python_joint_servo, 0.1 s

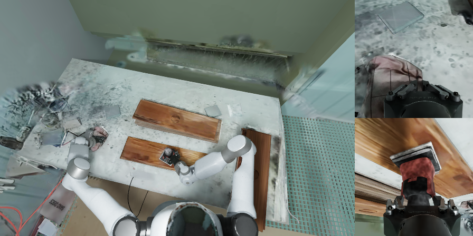R joints -160 -77 77 113 -77 -22 -57, 447 82 110, 68 42 -60, -53 85 0, 64. L joints 166 37 -60 -38 -107 5 37, 608 576 15, 51 -18 -84, -33 -94 0, 11. Camera 55 40 1355, 47 -2 -88, -3 -100 1
right.servo_j([-2.801, -1.336, 1.339, 1.976, -1.342, -0.380, -0.998])
right.gripper.move(0.064)
left.servo_j([2.896, 0.649, -1.056, -0.667, -1.861, 0.088, 0.649])
left.gripper.move(0.011)

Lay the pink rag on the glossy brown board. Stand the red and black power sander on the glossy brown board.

right.servo_j([-2.789, -1.331, 1.345, 1.988, -1.336, -0.378, -0.999])
right.gripper.move(0.023)
left.servo_j([2.873, 0.642, -1.047, -0.689, -1.851, 0.095, 0.640])
left.gripper.move(0.000)
